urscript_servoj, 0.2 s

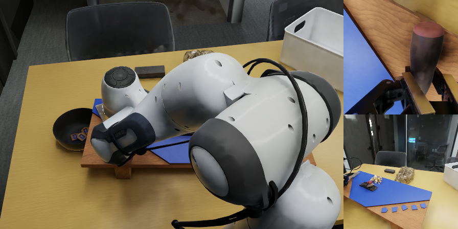R joints 13 -9 17 -147 -6 155 17, 442 254 115, 27 10 -96, -32 95 1, 34. Camera -253 185 920, 70 -9 -71, -13 -99 0
servoj([0.2294, -0.1531, 0.3024, -2.5671, -0.1084, 2.7060, 0.3007])
rq_move(155)

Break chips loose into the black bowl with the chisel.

servoj([0.2301, -0.1554, 0.3020, -2.5663, -0.1064, 2.7035, 0.2993])
rq_move(71)
